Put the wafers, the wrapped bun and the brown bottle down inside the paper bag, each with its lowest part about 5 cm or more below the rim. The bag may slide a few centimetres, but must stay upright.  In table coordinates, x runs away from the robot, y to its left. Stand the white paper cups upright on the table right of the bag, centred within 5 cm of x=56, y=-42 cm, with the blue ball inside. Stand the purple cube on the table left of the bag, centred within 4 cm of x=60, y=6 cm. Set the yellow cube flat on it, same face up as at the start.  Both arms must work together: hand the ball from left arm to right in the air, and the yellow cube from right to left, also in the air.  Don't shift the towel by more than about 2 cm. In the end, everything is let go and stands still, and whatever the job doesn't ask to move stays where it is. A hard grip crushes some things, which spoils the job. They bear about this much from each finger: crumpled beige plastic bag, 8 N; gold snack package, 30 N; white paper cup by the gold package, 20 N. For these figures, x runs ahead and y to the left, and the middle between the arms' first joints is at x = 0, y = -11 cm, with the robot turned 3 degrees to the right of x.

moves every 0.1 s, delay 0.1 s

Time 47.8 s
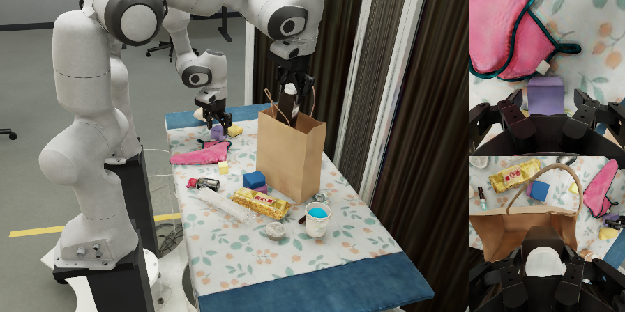C533 R543625519495598517435484575057e445542448 L483698597500600500423500564074e423543577

R503537507 L505508502
R503537507 L504508501
R504536508500497500490 L503508501
R504538508499497499490 L503508501500500500460
R504541508499497499490 L503508501500500500460
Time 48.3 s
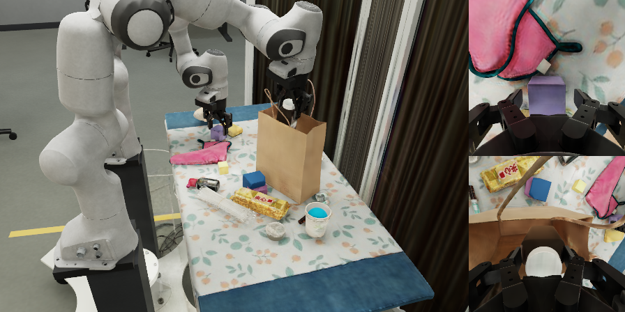C533 R543638519494598518436483575057e448543447 L483698597500600500423500564073e423543578

R504547508 L503507501500500500460
R504551508 L503505500500500500460
R504554508 L502503499500500500460
R503542509 L501503499500500500460
R503539509 L500503499500500500460
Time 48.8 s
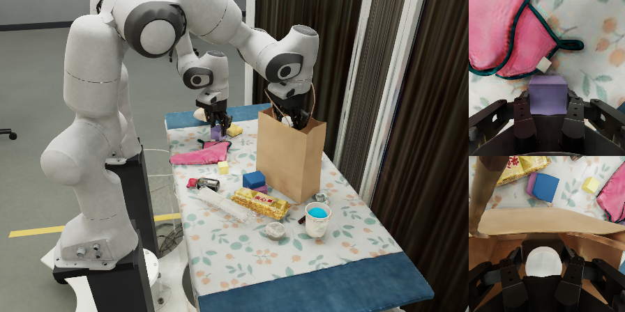C533 R543654519495598518434483573057e454546447 L484700597500600500423500564043e425544578

R504537509 L500503499
R504532509 L498489494500501501490
R503529509 L495475489
R503526510 L492461484499502502490
R503519509 L491462484
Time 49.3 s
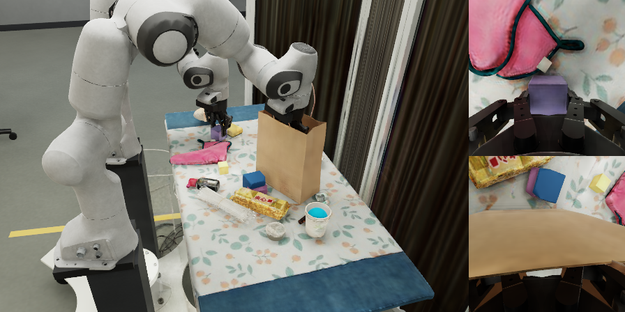C533 R543664519494598518434483573057e459549446 L484699597499600500423499564043e424543578

R503520509 L503464483499503501490
R503521508 L513470482499505500490
R502522508 L524479480499507501490
R501523508 L534486479499509501490
R500523508499500501490 L540491479498510501490
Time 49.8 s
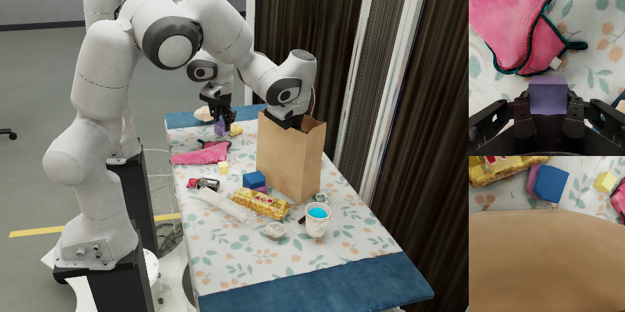C533 R543669519495598518434483573057e462551446 L490691593499600501427499568043e419541574

R501519508 L532496483498508502490
R501515508 L530500486498508502490
R502512508 L530502488499509502490
R502510508499500501514 L533501487499510502490
R501509507498500501510 L535500486499510503490
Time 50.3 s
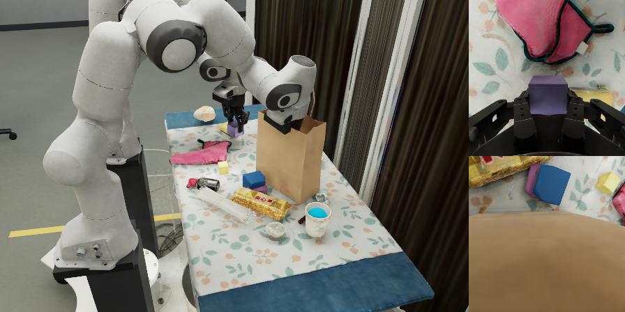C533 R542672519493598518434482573057e463552446 L503689588500600500432500574043e425543574

R501509507498499501510 L539499485499511503490
R501509507498499501505 L543499484500512502490
R501509507 L546499484500512502490
R501509507 L535498487500510502490
R500494506 L529498489499509502490
